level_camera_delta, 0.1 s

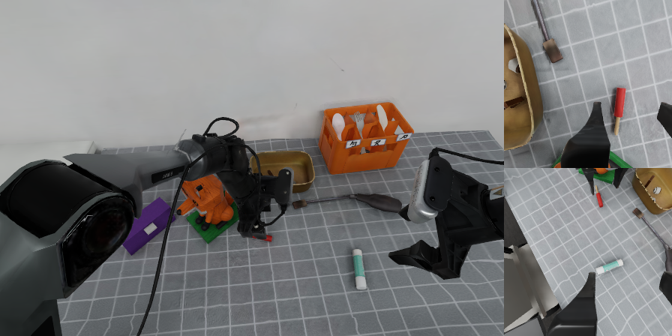R 214 396 203, -45 87 23, 46 0 89, 69. L 6 546 320, 29 96 -4, -19 2 -98, 62. Camera 616, -3 75 66, 100 3 0

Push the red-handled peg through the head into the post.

R500500500500500500501 L504514496500505502499
